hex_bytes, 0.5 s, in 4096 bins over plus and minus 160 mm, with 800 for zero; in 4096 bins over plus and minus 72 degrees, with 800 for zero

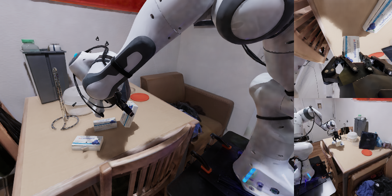R -72 358 604, 49 80 35, -58 0 81, 59. Camera 481, 2 42 91, 100 -6 0

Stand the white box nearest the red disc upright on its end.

70B7F2A6479A6387B0749
